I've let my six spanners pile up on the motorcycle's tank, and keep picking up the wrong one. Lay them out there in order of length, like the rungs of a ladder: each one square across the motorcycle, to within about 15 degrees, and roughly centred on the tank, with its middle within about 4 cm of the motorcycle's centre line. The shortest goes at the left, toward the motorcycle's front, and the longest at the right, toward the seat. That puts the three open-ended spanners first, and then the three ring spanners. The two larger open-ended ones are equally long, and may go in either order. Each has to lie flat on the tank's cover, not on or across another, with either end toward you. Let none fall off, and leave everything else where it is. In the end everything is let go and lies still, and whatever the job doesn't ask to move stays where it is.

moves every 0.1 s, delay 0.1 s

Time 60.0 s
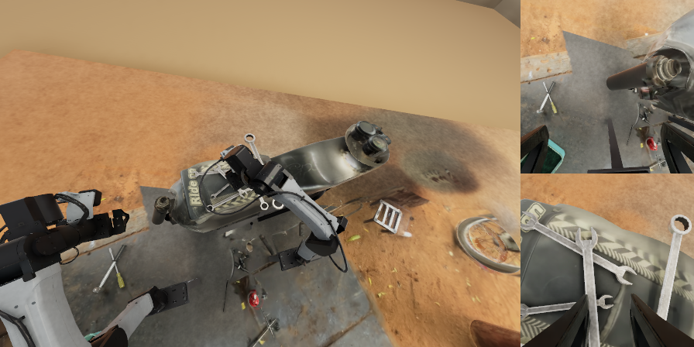C561 R490646328461578550574494567037 L401648280491589544596496526098

R482509495498492498500
R484510495498493498500
R484510495497494498500
R485511494497494498500
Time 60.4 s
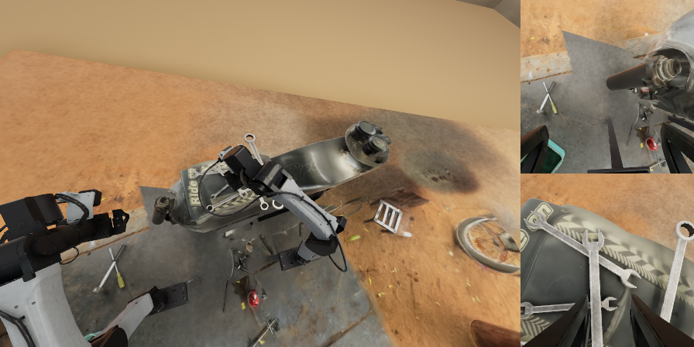C561 R489646328460577550573494568037 L401648280491589544596496526098

R488510495497495498500
R493507496498497499500
R497502498
hold
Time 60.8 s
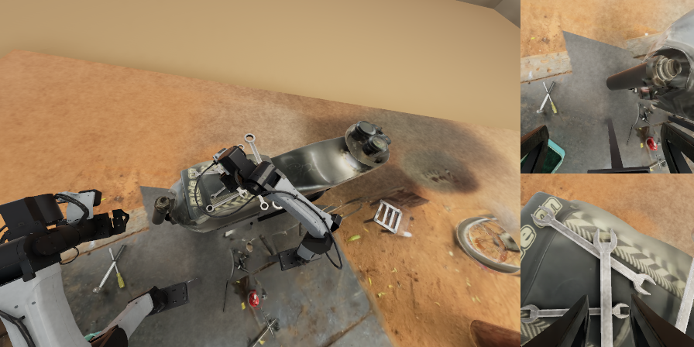C561 R486649327460579546570494571037 L401648280491589544596496526098

hold
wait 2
R497509504
R493518508
R493527509
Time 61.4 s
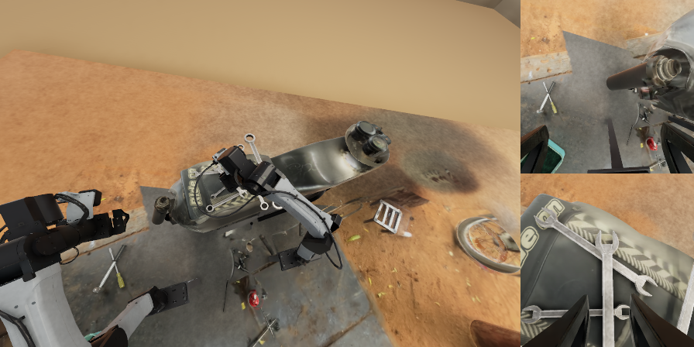C561 R484649328457577547570495572037 L401648280491589544596496526098

R498535506498500497500
R501532504498500497500
R504525502
R506516502
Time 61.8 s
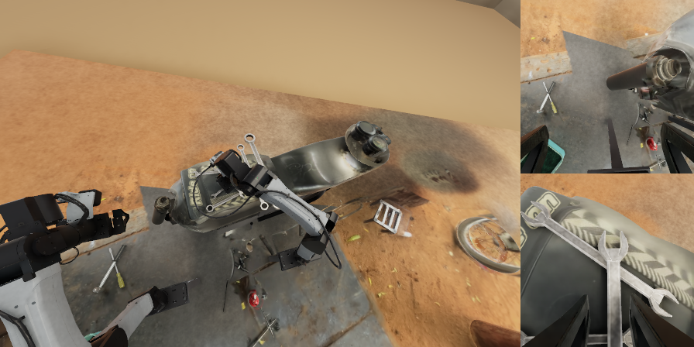C561 R481658329459579545569494572037 L401648280491589544596496526098

R507510501
R508507501
R508508500
R508508500
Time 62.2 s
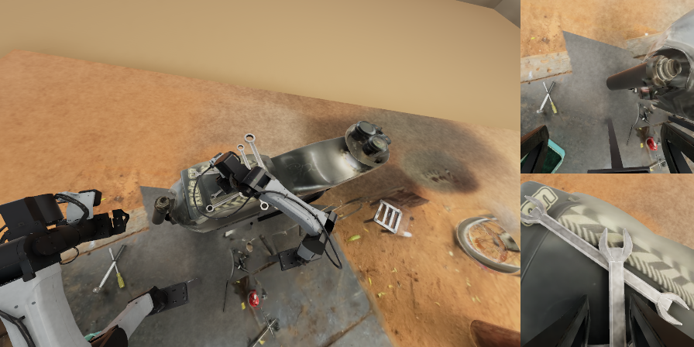C561 R481659329458578546569495572037 L401648280491589544596496526098

R508508500
R508509500499501498463
R508508500499501498463
R508508501499502497487
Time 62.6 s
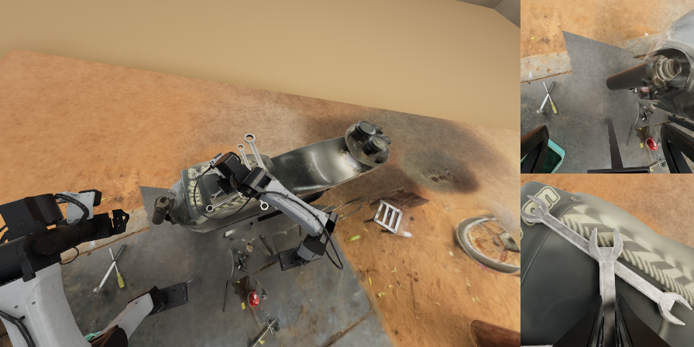C561 R481659328457578545568495573012 L401648280491589544596496526098

R506507501499502497488
R505507501499501498488
R505507501499501498488
R503497501 L509498507501506501460
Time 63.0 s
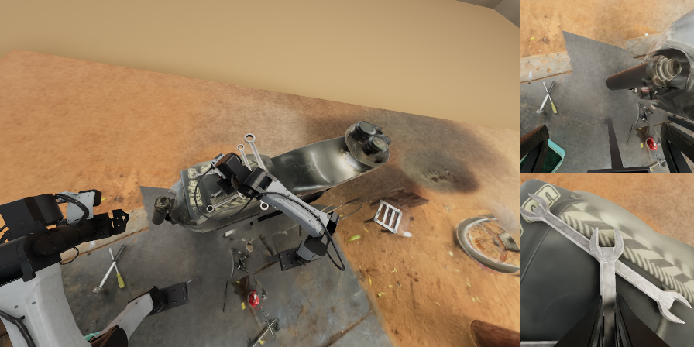C561 R482659328457578546568495573012 L401648280491589544596496526098

R502486502 L518497514502512501460
R499472504 L535493528505522502462
R493462508 L546490539507530502480
R503464513503505505490 L557486546509537501491
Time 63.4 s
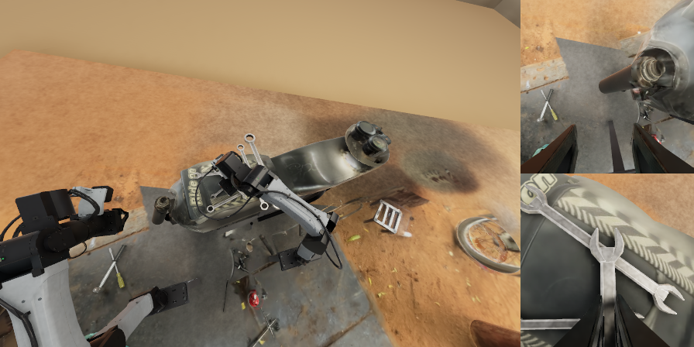C561 R484657326464584541568493573012 L410648287499588547600497508040

R516468516505508508490 L561484548510541501500
R542474520503515508490 L564485548511543500500
R563473520503519509490 L566486548511545499500
R572467521504522511490 L568492547511545497500
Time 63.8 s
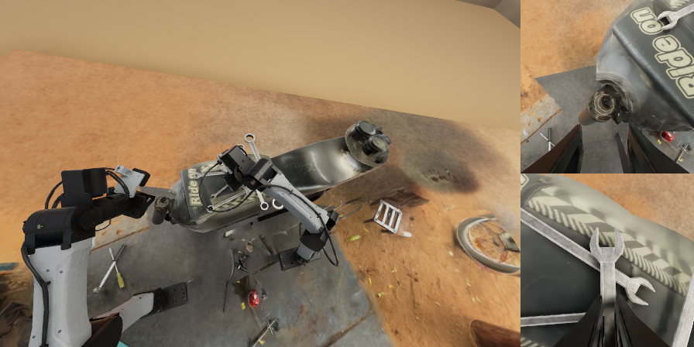C561 R496657332469585544576494565012 L429645303520584551594499466040

R572465520505522512490 L569497548512546496500
R554470516505517510490 L569501546513547495500
R538476512504513509490 L569501545514547494500
R517481506504507507490 L566499540515545492500
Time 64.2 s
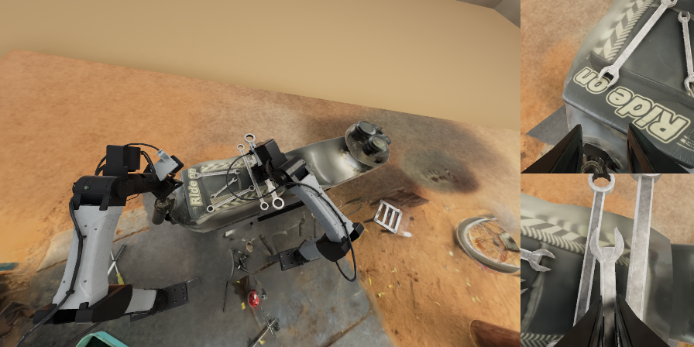C561 R518652338476582551589497546012 L448647320544578543569501428040

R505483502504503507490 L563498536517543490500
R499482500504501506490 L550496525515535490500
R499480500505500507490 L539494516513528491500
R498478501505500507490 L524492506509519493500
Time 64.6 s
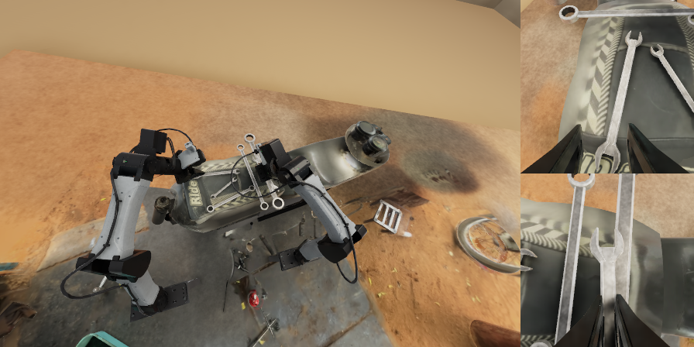C561 R520653339477583551590497544012 L463650332564570533541507409040

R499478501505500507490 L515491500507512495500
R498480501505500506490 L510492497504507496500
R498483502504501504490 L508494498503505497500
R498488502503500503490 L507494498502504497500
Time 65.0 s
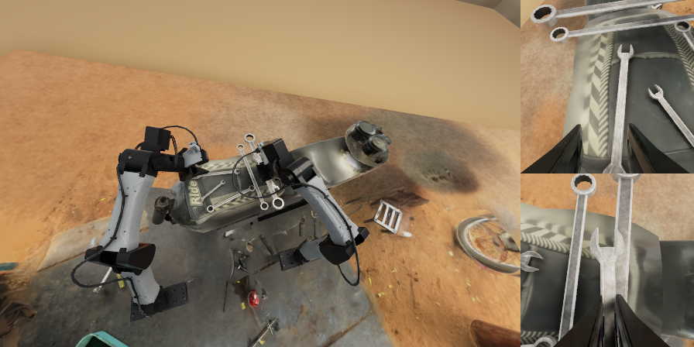C561 R520649339474581553590500544012 L465649332567567531534509406040

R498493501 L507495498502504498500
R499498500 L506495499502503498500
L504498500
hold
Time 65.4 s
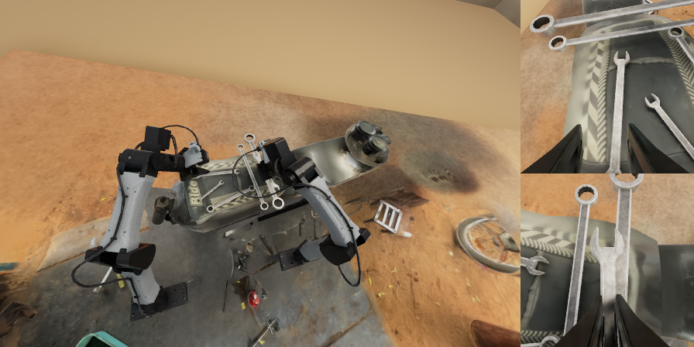C561 R519648339473580554590501544012 L467648332570565530531510406040

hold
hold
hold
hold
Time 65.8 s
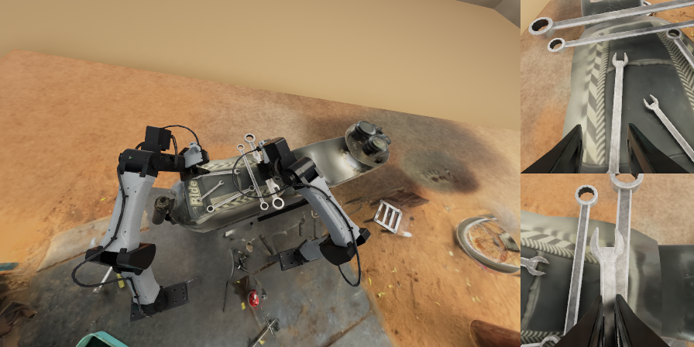C561 R519648339473579554590501544012 L467648332570565530531510405040

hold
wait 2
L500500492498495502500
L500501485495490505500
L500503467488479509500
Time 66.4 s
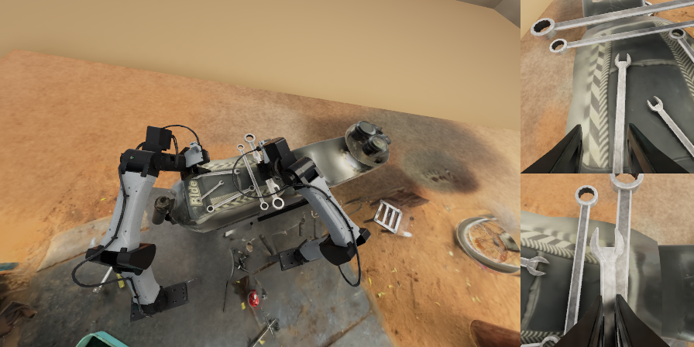C561 R519648339473579554590501544013 L468650332569566530532509406040

L498495455487471512500
L495490448485465512500
L491492451484462512500
L487500463485466510500
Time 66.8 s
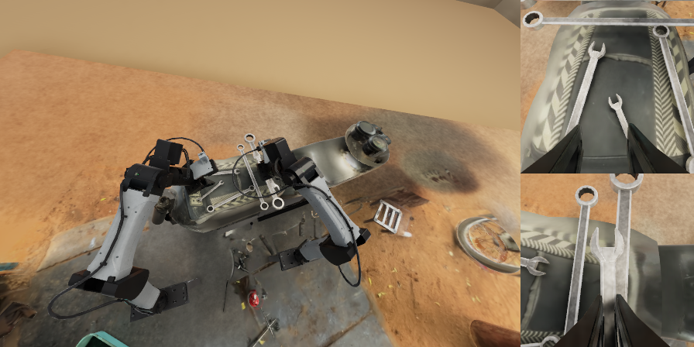C561 R519648339472579554590501544013 L472647316554577534552501415040

L485507474486470508500
L484508486491478506500
L485505491495485505500
L487501493498490504500
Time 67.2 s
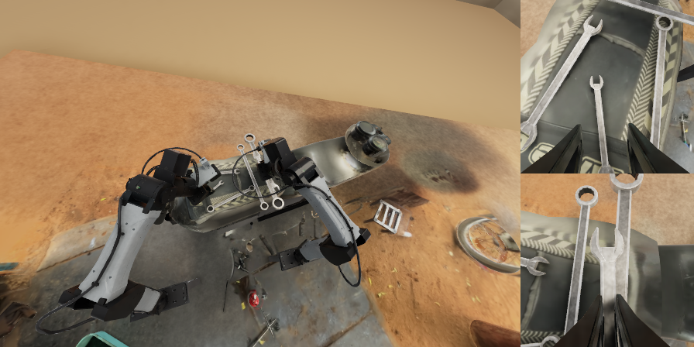C561 R519648339472579554590501544013 L472649311543583535568496427040

L489498492499493503500
L490498491499495502500
L491498491500496502500
L493497494501497502500
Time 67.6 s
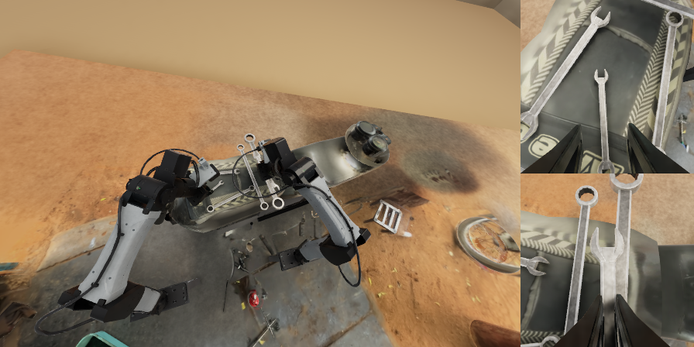C561 R519648339472579554590501544013 L470649310540584536571496430040

L495498497
L497501499
L499503499
hold
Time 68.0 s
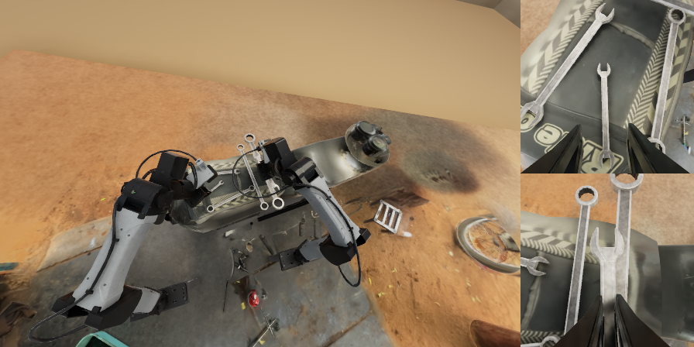C561 R519648339472579554590501544013 L469649309538584537572497431040

hold
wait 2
L504509503500500499500
L507519506500499499500
L508525508
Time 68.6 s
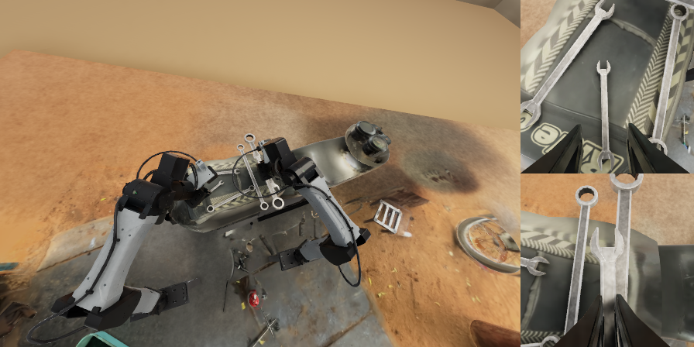C561 R519648339472579554590501544013 L470651310539584538572498431040

L507527506
L503520504
L501514502
L500507501
